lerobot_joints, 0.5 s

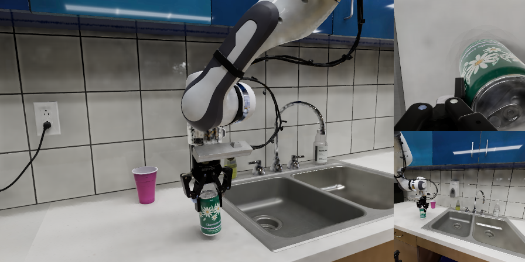R joints 19 16 2 -123 -2 137 21, 527 202 86, -2 -1 -100, 2 100 -1, 59. Camera -49 462 373, 92 -37 -14, -38 -92 -4
{"j1.pos": 19.3, "j2.pos": 16.2, "j3.pos": 1.7, "j4.pos": -122.6, "j5.pos": -1.8, "j6.pos": 137.3, "j7.pos": 21.4, "grip.pos": 67}

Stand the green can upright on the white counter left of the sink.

{"j1.pos": 19.4, "j2.pos": 19.0, "j3.pos": 2.0, "j4.pos": -121.3, "j5.pos": -1.5, "j6.pos": 140.0, "j7.pos": 21.5, "grip.pos": 21}
